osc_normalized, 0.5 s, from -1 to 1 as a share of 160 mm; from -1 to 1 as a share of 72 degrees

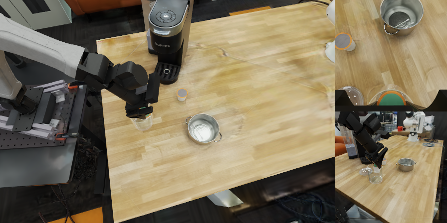R 469 -67 103, 54 -7 -84, -14 -99 -1, 48. Camera 542 -358 664, 3 45 -89, 100 -7 -1

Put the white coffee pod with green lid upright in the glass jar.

[0.000, -0.003, 0.003, -0.004, 0.002, 0.000, -0.12]
